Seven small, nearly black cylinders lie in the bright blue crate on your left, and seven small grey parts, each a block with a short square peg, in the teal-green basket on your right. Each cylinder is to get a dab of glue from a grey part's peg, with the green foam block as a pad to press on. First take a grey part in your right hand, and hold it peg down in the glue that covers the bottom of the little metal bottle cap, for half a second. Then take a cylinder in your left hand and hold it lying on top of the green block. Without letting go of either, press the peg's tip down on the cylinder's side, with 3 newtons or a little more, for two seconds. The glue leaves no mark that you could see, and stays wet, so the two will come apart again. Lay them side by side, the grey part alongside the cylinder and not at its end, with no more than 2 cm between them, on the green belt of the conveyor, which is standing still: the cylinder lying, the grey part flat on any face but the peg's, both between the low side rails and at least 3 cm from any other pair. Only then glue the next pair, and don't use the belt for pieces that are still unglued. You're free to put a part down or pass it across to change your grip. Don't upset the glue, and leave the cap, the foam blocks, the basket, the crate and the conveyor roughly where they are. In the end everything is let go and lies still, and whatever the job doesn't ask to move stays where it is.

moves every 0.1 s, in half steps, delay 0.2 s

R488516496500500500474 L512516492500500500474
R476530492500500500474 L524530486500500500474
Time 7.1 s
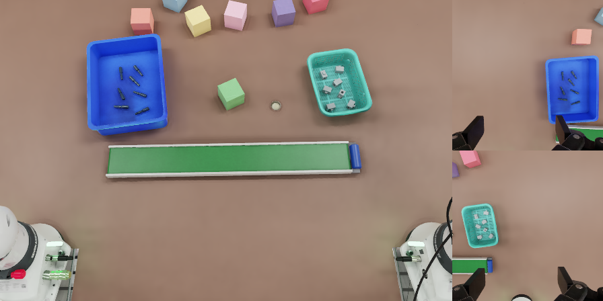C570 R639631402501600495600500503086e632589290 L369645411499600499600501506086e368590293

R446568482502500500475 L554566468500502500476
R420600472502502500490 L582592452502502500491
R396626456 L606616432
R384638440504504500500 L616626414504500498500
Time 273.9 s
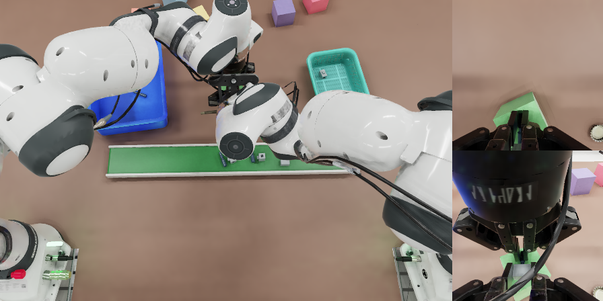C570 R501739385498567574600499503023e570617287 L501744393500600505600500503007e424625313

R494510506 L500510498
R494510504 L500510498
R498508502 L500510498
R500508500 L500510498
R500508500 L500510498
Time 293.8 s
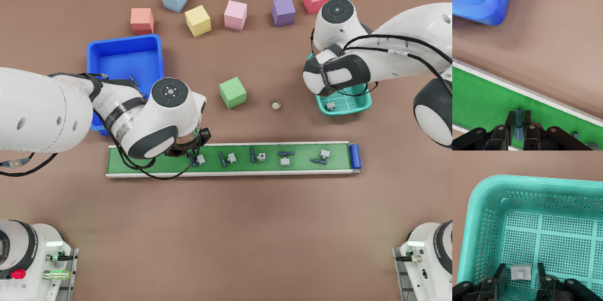C570 R572757407514598514529510405040e590613317 L471746340501600500591499541013e403598291

L382446626498482502508
L372468638498482502508
L373482640498482504508
L379486640496482504500
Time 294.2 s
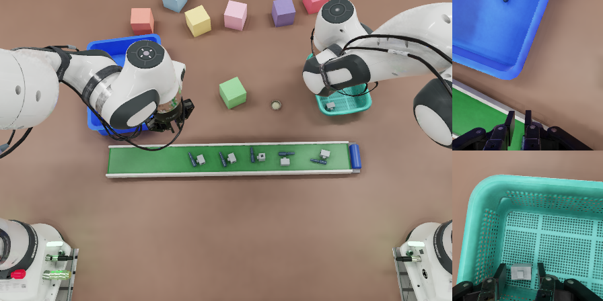C570 R572757407514598514529510405040e590613317 L456736360501600501586498552021e393594293

L389492640496482502500
L395498644494482502500
L401514642494482502500
L405526642494482502500
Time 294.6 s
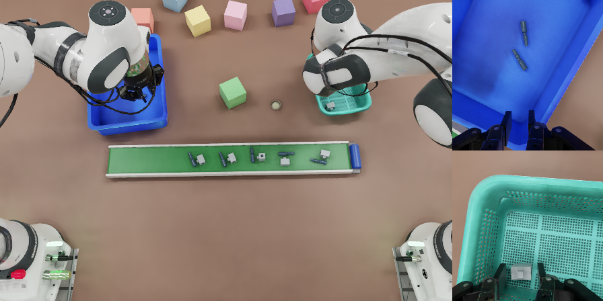C570 R572757407514598514529510405040e590613317 L439734380501600502580498560022e391595298

L426550618494486502500
L442572598494488500500
L470582560494494500500
L490584534
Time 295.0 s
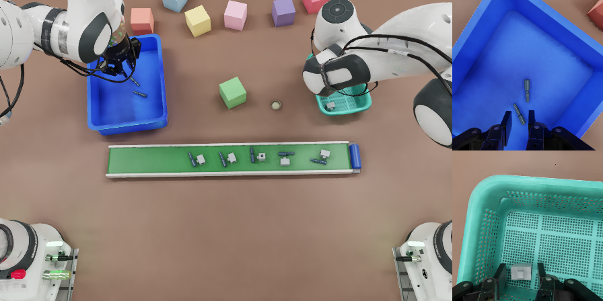C570 R572757407514598514529510405040e590613317 L423737400500600502572498569022e394600307

L506570516e524540546
L510554506e514530532
L510532502
L506516502
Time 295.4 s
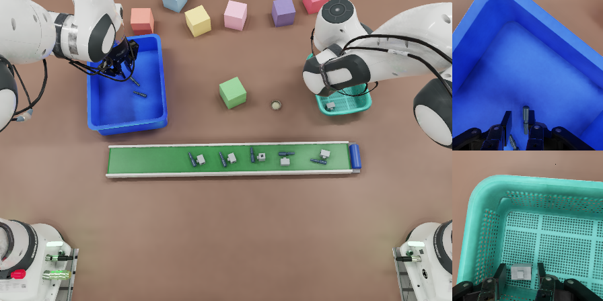C570 R572757407514598514529510405040e590613317 L420751405498600500570501571022e399608316

L504504504
L506498504
L506498504
L506498504
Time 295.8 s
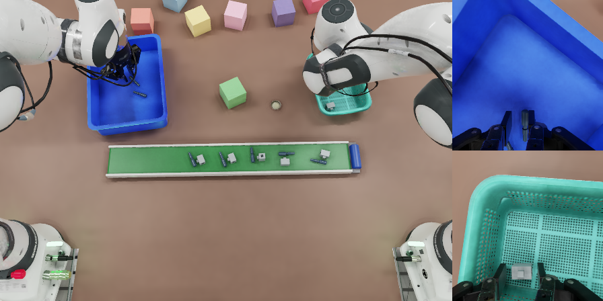C570 R572756407514598514529510405040e590613316 L420753405498600500570501571022e400609318

L506498504
L504498504
L504498502
hold
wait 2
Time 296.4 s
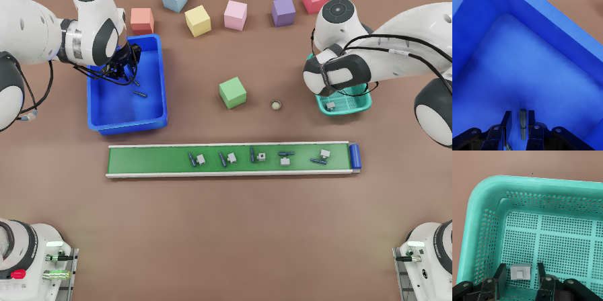C570 R572756407514598514529510405040e591613316 L420753405500600500571500570022e400609318

hold
R500500500500500500461
R500500500500500500461
R500500500500500500462
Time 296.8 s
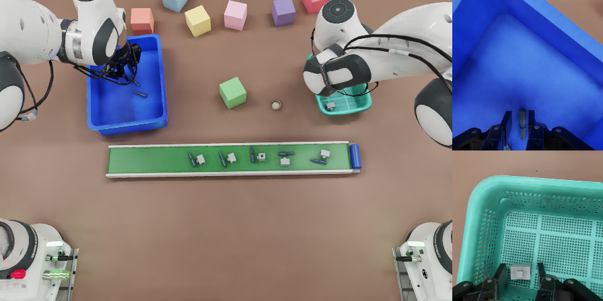C570 R572756407514598514529510405039e591613316 L421753405500600500571500570022e400609318

R500500500500500500476
R500500500500500500477
R500500500500500500477
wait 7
R500498500
R500490500
R500482500
R500462500
R502446500
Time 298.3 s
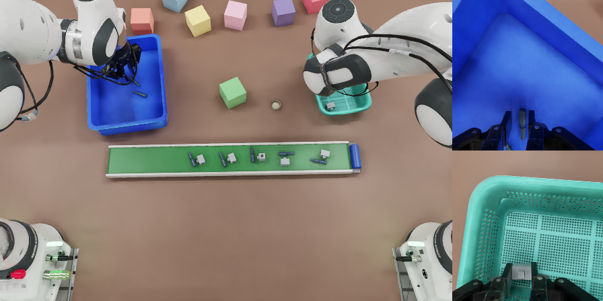C570 R572756407514598514529510405024e591613316 L421753405500600500571500570022e400609318

R492416498500496498490
R482392494500494498490
R442388482500486496490
R408392474500480496490
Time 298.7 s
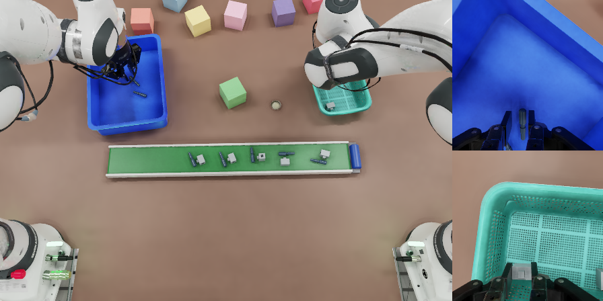C570 R571749407513598513529509405024e593609313 L420753405500600500571500570022e400609318

R370426466498474494490
R344456467498470492490
R328486471500466490490
R322504477500464488490
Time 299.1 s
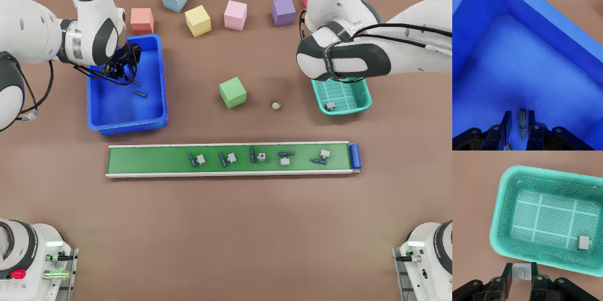C570 R556733401510599511538507408024e596603306 L420753405500600500571500570022e400609318

R320516485500464486490
R320524491502464484490
R328532499502466486490
R336536501504470486490
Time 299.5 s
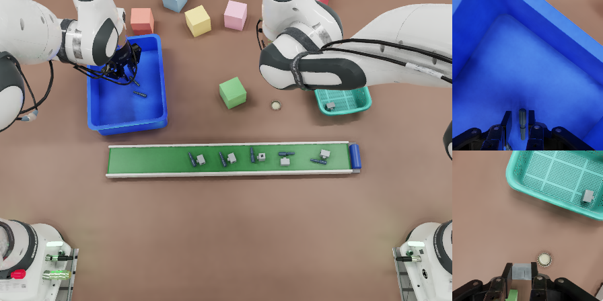C570 R530729391508599509554503416024e590606304 L421753405500600500571500570022e400609318

R370546510504476488490
R398554516504482490490
R438560520506488490490
R466564522506494492490
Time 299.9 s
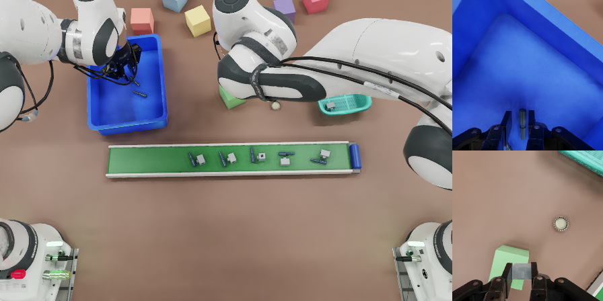C570 R506731386510599509566500425024e580615306 L421753405500600500571500570022e400609318

R482554520506496492490
R488544518506498494490
R488532518506498496490
R486524518506498496490
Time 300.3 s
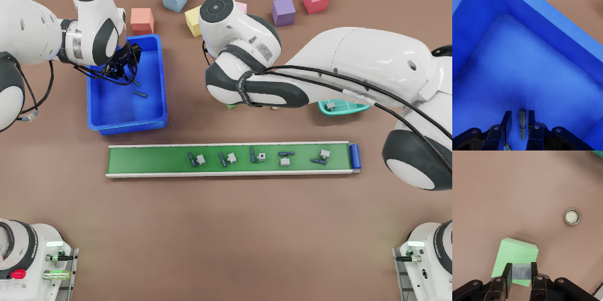C570 R503736386512599509568499427024e576620307 L421753405500600500571500570022e400609318

R486522520506498498490
R486522520506498498490
R488524518506498496490
R488524518506500496490
R488522518506500496490
R492518516506500498490
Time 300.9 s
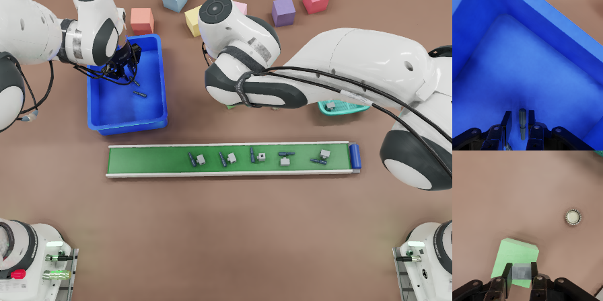C570 R503737387512599509569499427024e575621308 L421753405500600500571500570022e400609318

R496510512506500498490
R500502508
R502494504
R502492500
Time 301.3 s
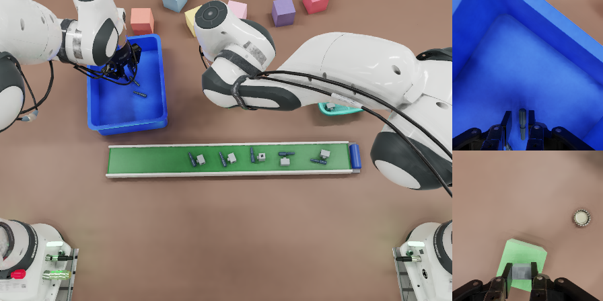C570 R501740388513599511570499428024e573624308 L421753405500600500571500570022e400609318

R502494498
R504496494
R504496494
R504496494
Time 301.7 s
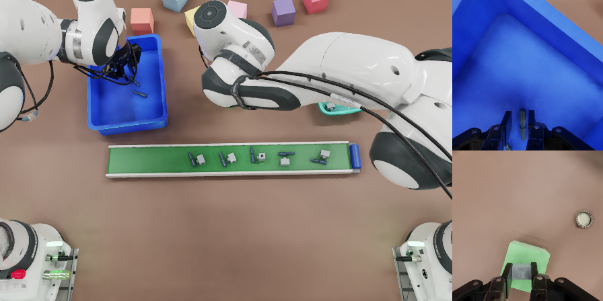C570 R501740389513598512569500428024e573624308 L421753405500600500571500570022e400609318

R504498494
R506498494
R506498496
R506498496
R506498496
R504498494
R504496496
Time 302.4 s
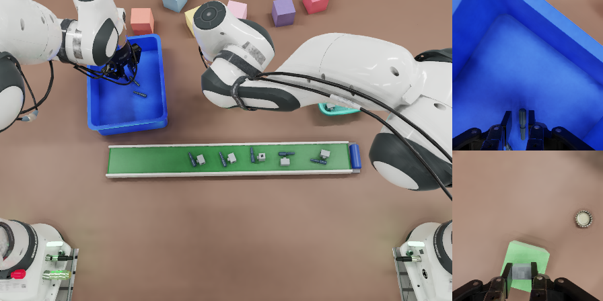C570 R501740389513598512569500427024e573624308 L421753405500600500571500570022e400609318

R502496496
hold
hold
hold
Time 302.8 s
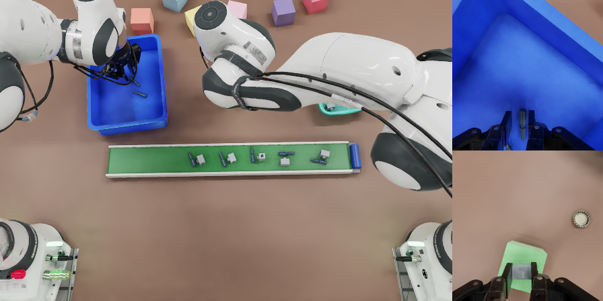C570 R502740389513598512569500427024e573623308 L421753405500600500571500570022e400609318

hold
R496504502
R496506502
R492510504
R490514504
R490518504
R490520504
R490522506
R490522506
R490522506500500500526
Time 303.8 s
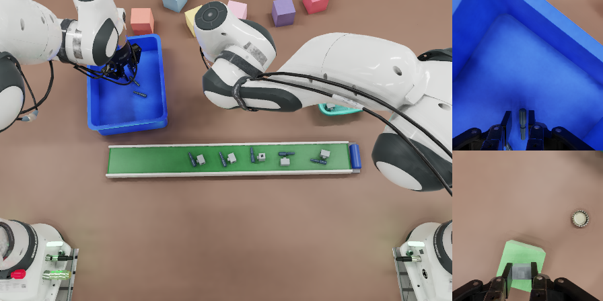C570 R502740388513598512569500427024e574623308 L421753405500600500571500570022e400609318

R490520506500500500526
R490518506500500500526
R488516506500500500518
R488516506500500500507
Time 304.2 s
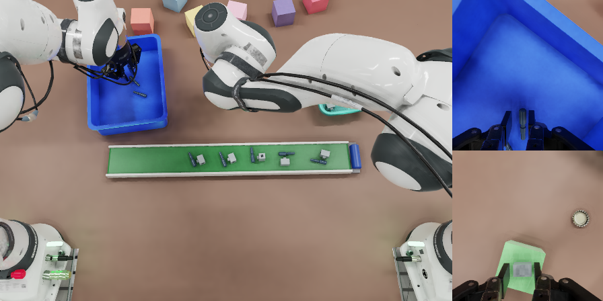C570 R502740388513598512569499427043e573624308 L421753405500600500571500570022e400609318

R488514506
R488510508
R490506508
R494500506
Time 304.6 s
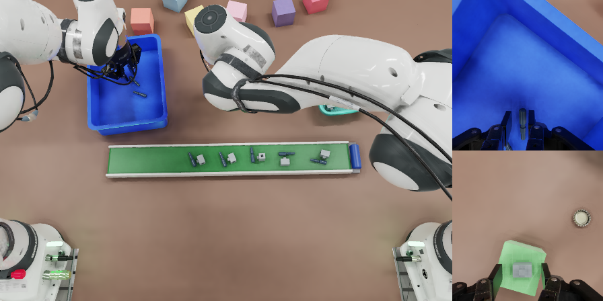C570 R502742388514598512569499428050e573624308 L421753405500600500571500570022e400609318

R498498504
R502496500
R504496500
R506494498
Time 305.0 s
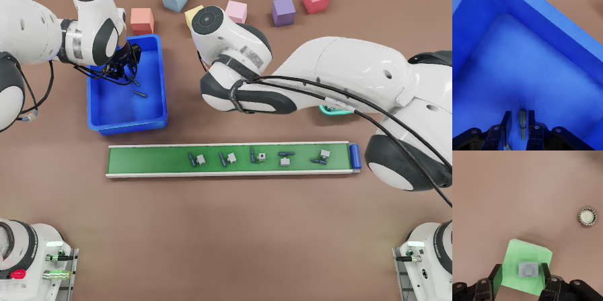C570 R500743389513598513569500428050e572626309 L421753405500600500571500570022e400609318

R504492496
R504480494496500502500
R504468492494500504500
R506462490484500514500
